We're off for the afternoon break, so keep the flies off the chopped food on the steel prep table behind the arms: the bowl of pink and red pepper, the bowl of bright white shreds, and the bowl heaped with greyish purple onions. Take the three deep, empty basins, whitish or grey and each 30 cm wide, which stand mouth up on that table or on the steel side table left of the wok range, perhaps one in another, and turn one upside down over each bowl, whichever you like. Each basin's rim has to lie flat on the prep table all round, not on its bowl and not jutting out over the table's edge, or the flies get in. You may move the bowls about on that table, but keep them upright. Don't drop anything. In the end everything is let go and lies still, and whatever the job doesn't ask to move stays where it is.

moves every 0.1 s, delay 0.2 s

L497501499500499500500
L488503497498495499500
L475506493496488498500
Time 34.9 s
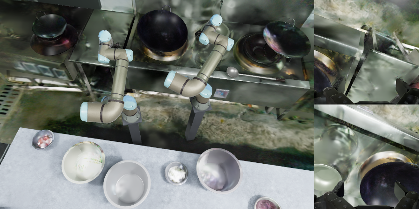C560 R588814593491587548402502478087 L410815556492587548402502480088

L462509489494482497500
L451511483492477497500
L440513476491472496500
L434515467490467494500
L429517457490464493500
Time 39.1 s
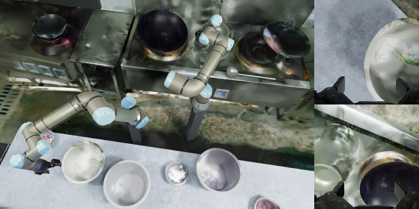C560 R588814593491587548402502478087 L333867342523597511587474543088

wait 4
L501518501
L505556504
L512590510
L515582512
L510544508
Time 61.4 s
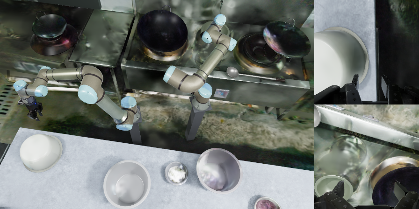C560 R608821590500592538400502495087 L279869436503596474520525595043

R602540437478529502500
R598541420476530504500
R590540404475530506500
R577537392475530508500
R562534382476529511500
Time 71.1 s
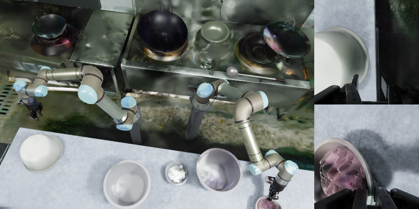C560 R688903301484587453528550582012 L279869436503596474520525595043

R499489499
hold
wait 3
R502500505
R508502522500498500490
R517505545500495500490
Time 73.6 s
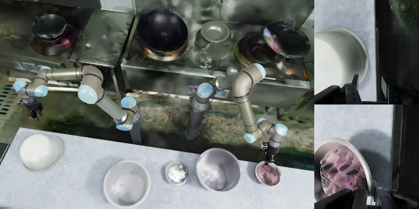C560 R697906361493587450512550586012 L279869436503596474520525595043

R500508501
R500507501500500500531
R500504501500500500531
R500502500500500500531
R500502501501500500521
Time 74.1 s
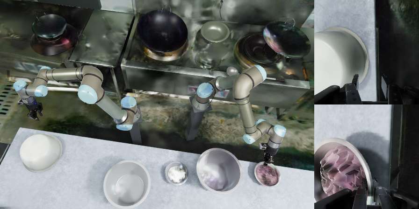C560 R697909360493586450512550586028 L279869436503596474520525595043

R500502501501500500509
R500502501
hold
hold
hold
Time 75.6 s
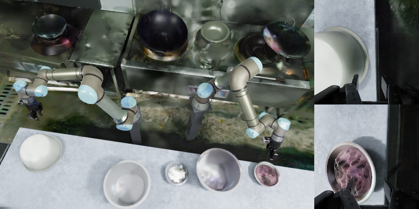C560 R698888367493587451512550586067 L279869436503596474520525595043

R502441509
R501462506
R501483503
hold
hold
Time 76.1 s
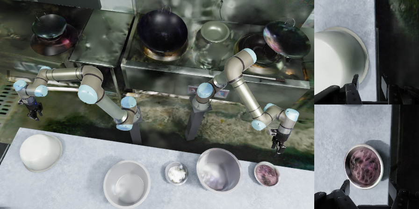C560 R698868370493587451512550586070 L279869436503596474520525595043

R492498498
R470493492503499502500
R437486486506499503500
R407481485509499503500
R386478491510498502500
R375477501511497501500
R373478514511497500500
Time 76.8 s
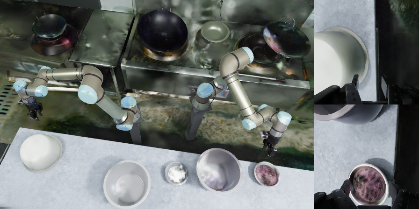C560 R668862364491591459510542590070 L279869436503596474520525595043

R381480526510497498500
R394483535508497497500
R411487539506497496500
R431491538504497496500
R451494532502498496500
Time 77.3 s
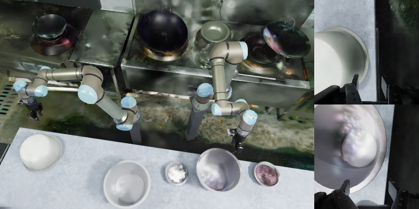C560 R616854375495596473506528596070 L279869436503596474520525595043

R472497521501499497500
R488499510
R498500502
hold
hold
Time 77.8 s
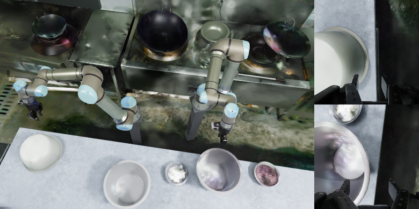C560 R603852383499597475505525597070 L279869436503596474520525595043

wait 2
R499508497
R498527489
R497551482
R498565480
R499563485
R500545492
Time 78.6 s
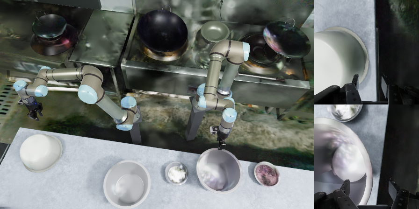C560 R602867378499597474505526597070 L279869436503596474520525595043

R500522497
R501506500
hold
hold
hold
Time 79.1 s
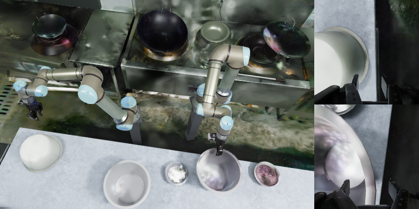C560 R602878376499597475505525597070 L279869436503596474520525595043

hold
R500500500499499500460
R500500500499499500460
R500500500500499500460
R499500500500500500460
R499500500500500500460
R500500500500500500472
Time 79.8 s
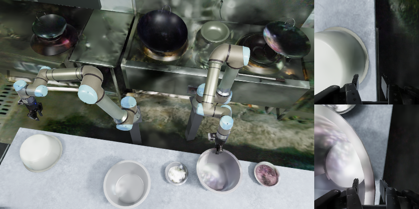C560 R602878376499597474504526597028 L279869436503596474520525595043

R500500500500500500479
R500500500500500500479
R500501500500500500479
hold
hold
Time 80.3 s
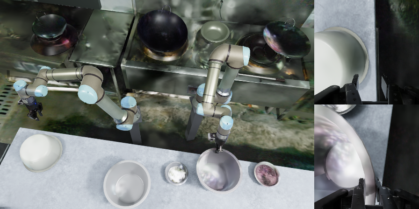C560 R602878376499597474505526596022 L279869436503596474520525595043

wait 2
R499478501
R498456502500499501490
R493439505502498501490
R488441509503496501490
R481444515506495500490
R477446518507494500490
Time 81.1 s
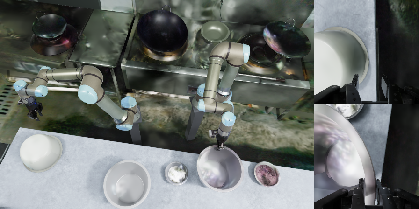C560 R600861378499597477502523597022 L279869436503596474520525595043

R472448522509494500490
R469449524510493500490
R469453526510493501490
R470457525510493501490
R469458526510493501490
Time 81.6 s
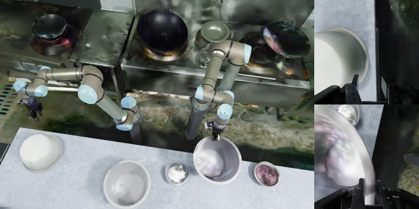C560 R587836389500600493491507599022 L279869436503596474520525595043

R465456527511492501490
R465457528511492502490
R467459527511492502490
R467458528511492503490
R464456529511491503490
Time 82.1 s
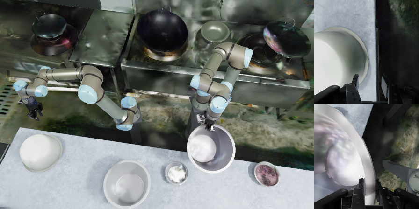C560 R573819400498600509480491598022 L279869436503596474520525595043

R464455529511491504490
R465455529511492503490
R467455527511493503490
R468455526510493503490
R480472515506495503490
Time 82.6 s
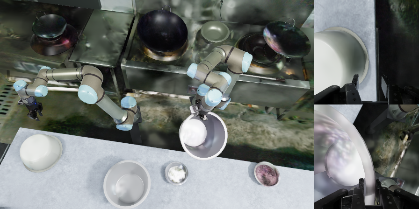C560 R557799413491596526468473591022 L279869436503596474520525595043

R492488506503498501490
hold
hold
hold
hold
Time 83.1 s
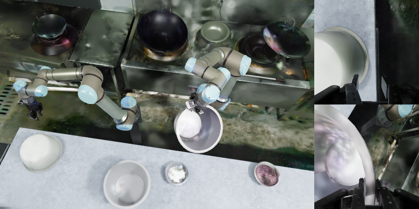C560 R552792417488594531465467588021 L279869436503596474520525595043

R500501499500499501490
R499506496502496503490
R497512492506492505490
R496519487509488507490
R495525481512484510490
R497530474514480513490
R501533467516476516490
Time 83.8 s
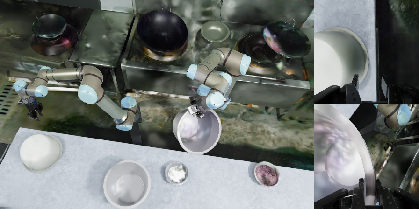C560 R551798413475590537458456579021 L279869436503596474520525595043

R507534460516473518490
R515535455516470521490
R524533450515468523490
R535532446515466525490
R547530444513464526490
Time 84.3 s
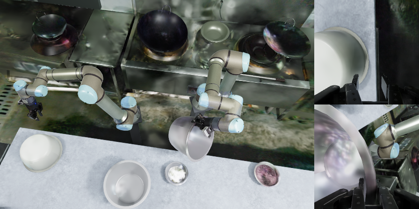C560 R556813394434566536449425543021 L279869436503596474520525595043

R560529446511463527490
R573527451508462528490
R583524457506462528490
R592523466504462527490
R597520476502464525490
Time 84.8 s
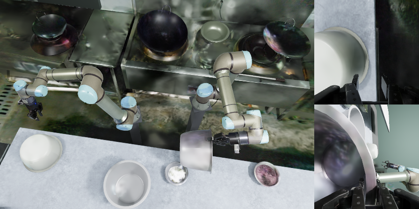C560 R589827370403522489477403504021 L279869436503596474520525595043

R598519488501466524490
R595516497499468521490
R588515506498471519490
R578512511497475516490
R564511514498480513490
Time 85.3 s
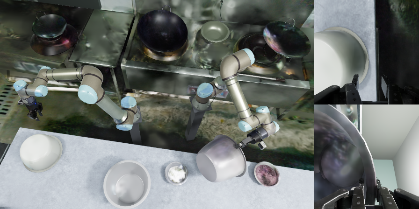C560 R628834367417492445508400502021 L279869436503596474520525595043

R548507512498485510490
R529505508499490506490
R512502504499495503490
R503501501
hold
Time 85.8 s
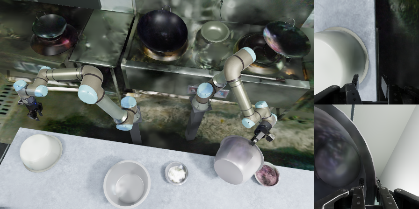C560 R647838372433480428521403508021 L279869436503596474520525595043

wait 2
R503499497
R511500489496498502490
R523500478491495503490
R534502469486491504490
R542504464482489505490
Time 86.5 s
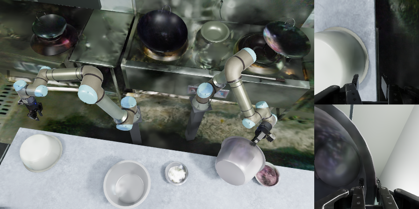C560 R651838369436475428522403513021 L279869436503596474520525595043

R548509463478487507490
R553514468475487508490
R554520477474486509490
R554527489473486510490
R550534501472486511490
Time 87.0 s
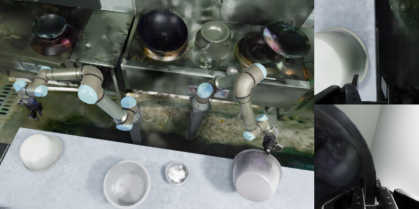C560 R674842354454445430525417550021 L279869436503596474520525595043

R547541515472487512490
R541547527473488512490
R535552536475489513490
R528552542477490512490
R521551543480492511490
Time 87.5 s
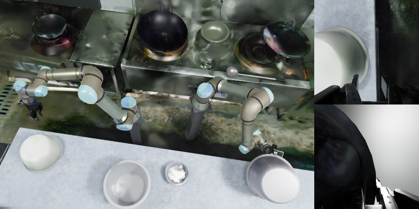C560 R695861362480413455523451584021 L279869436503596474520525595043

R516545541483494509490
R510536532488496507490
R506522521492498504490
R501510508497499502490
R499502502
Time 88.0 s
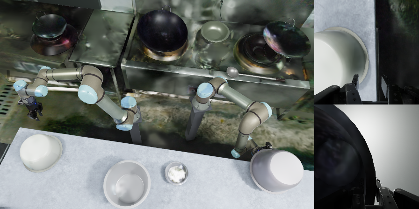C560 R702880379496403477520477595021 L279869436503596474520525595043

hold
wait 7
R499506499501500499490
R497512499
R496517499502500499490
R497518501502500499490
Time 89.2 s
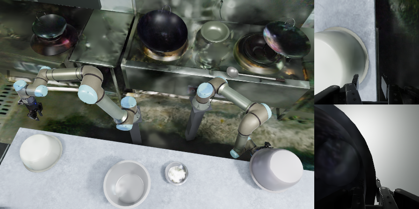C560 R701881379495403477520477595021 L279869436503596474520525595043

R496518500503500499490
R497518500
R497517500503500499490
R498517500
R499517500503500499490
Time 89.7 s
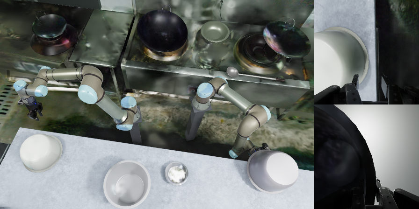C560 R699889379494404474519473594021 L279869436503596474520525595043

R501518500
R501519500503500500490
R501519500503500500490
R500519500504500500490
R501517500
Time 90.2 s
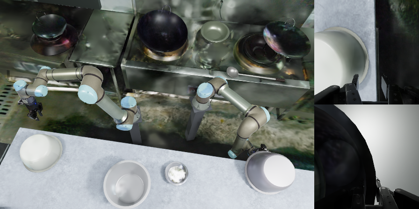C560 R699896379493405470519469593021 L279869436503596474520525595043

R501517500503500500490
R501517500
R500519499503500499490
R500520499503500499490
R501520499504500499490
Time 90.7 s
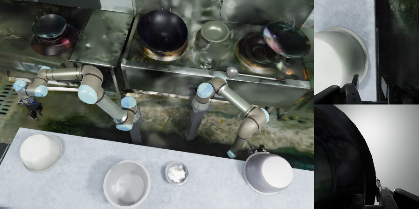C560 R699903379493406468519467592021 L279869436503596474520525595043

R501520499503500500490
R501518499503500500490
R500516500
R500513500
R500509500501500500525
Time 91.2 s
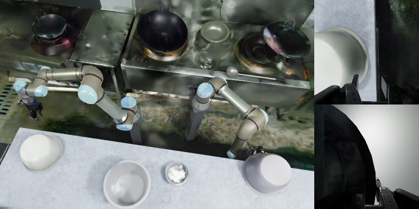C560 R699909379492407464518463591022 L279869436503596474520525595043

R500506500501500500525
R500504500501500500525
R501503500501500501517
R501503500501500500506
R500503500
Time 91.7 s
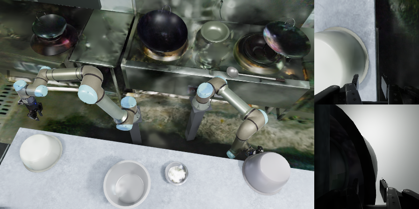C560 R699911378492407464518463591047 L279869436503596474520525595043

hold
hold
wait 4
R501505503501500499500
R501510506502499497500
R502514508502498496500
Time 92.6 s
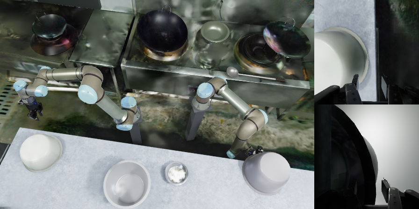C560 R699913379491408463518462591047 L279869436503596474520525595043

R502514508502498495500
R502515507502498495500
R502515508503498495500
R501511506502498497500
R501507509504497494500
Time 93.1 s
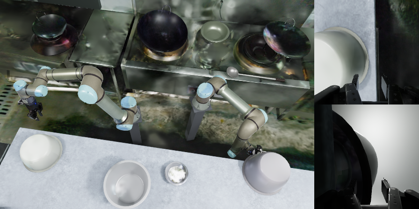C560 R700919382486410459513457590047 L279869436503596474520525595043

R501505511506496490500
R502505513507495488500
R503502513509495486460
R503501514511495485460
R502499510508496489460
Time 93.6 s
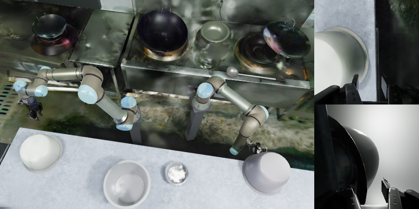C560 R700922387477417450502448586046 L279869436503596474520525595043

R501499506506497492469
R501498503505498493484
R502498505507498490495
R502498504507498490500
R502498504510497489500
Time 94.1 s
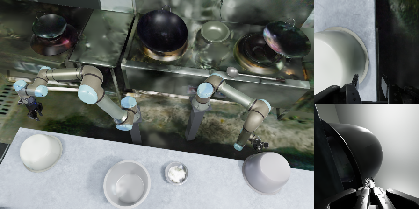C560 R700922390467428439489439578000 L279869436503596474520525595043

R502498503512496487500
R502497501514497485500
R502496499514497485500
R501494498515498485500
R501494498516498485500
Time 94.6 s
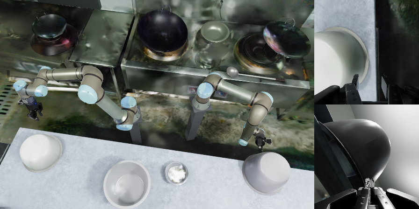C560 R700922391457449425472429564000 L279869436503596474520525595043

R502493498517499484500
R502491498517499485500
R502491498514500487500
R501492498511500490500
R501494499509500492500
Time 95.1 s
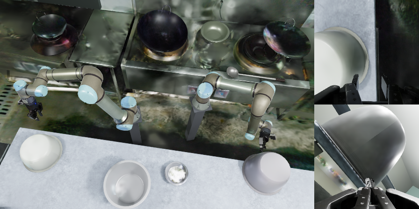C560 R700919390450482415453423543000 L279869436503596474520525595043

R501493499508500492500
R501491498511501490500
R500489497513501488500
R500489498513501489500
R500491498510501491500
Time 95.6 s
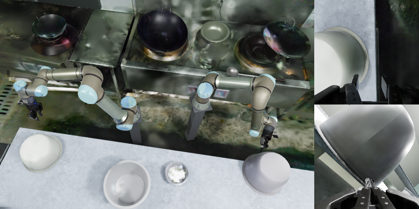C560 R701916389448502415443424533000 L279869436503596474520525595043

R500491498509501492500
R500492498509502492500
R500490497512502489500
R500487497514503486500
R498490492510503490500
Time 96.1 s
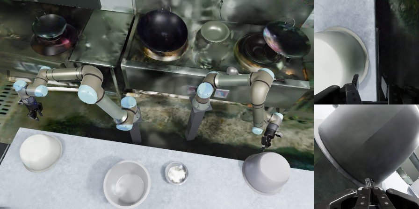C560 R700912388448527419432429520000 L279869436503596474520525595043

R496495488504503496500
R495499484500503500500
R494499484500503500500
R495499484500503500500
R495500485500503500500
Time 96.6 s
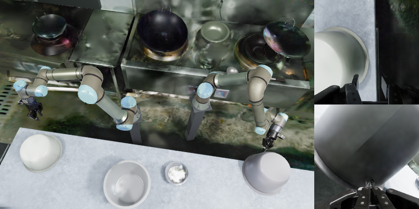C560 R699910383447535423429432519000 L279869436503596474520525595043

R495500484500503500500
R495500486
R496500486500503500500
R497500485
R497499483500503500500
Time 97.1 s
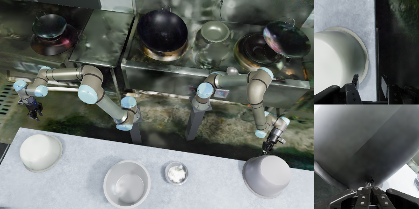C560 R697910377444535425430432521000 L279869436503596474520525595043

R497500483500503500500
R497499484500503500500
R497500484500503500500
R497499484
R498500488
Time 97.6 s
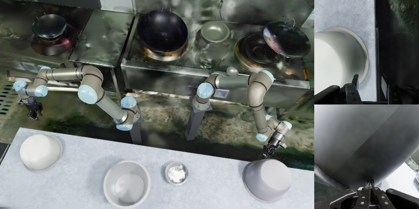C560 R695910369440535428431432525000 L279869436503596474520525595043

R498500488500502500500
R498500486
R497499483500503499500
R497500484500502500500
R497500484500503500500
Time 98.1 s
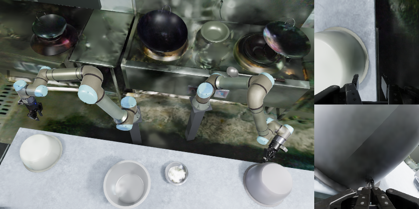C560 R694910363438535430431432527000 L279869436503596474520525595043

R497500483
R497499483500503500500
R498499487
R501483503500500499500
R503468518500497500500
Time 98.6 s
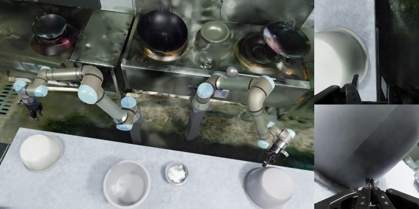C560 R693910356435535432433432529000 L279869436503596474520525595043

R505453526500496499540
R506453525500496500540
R505452524500497500540
R505453524500497500540
R503469515500498500540
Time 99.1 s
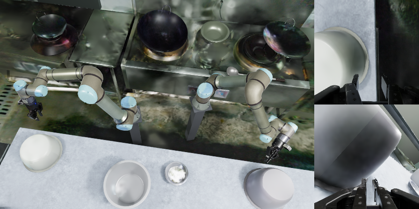C560 R694893365439535429431432526025 L279869436503596474520525595043

R502486506500499500534
R501499500500499500523
R501499500500500500511
hold
hold
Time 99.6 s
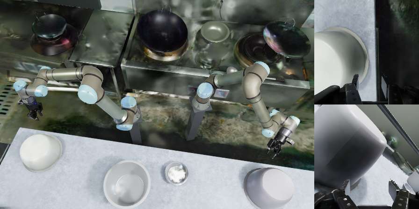C560 R695885369440535428431432525070 L279869436503596474520525595043

hold
hold
hold
hold
L501500496
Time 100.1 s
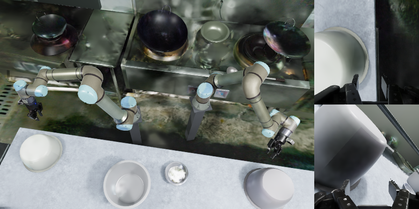C560 R695885369440535428431432525070 L279869436503596474520525595043

L507498483501500499500
L516496464503499499500
L527494444505499499500
L538492429506499500500
L549491417507500501500
L562489409507500502500
L575489404508500503500
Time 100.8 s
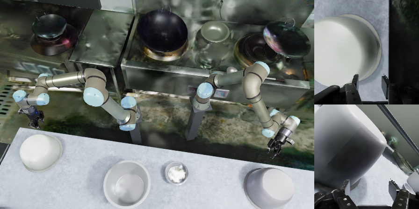C560 R695885369440535428431432525070 L293867411504598481519518597043

L588488405508500504500
L600489409507500506500
L610489416506501507500
L618489426504501508500
L624489438503501509500
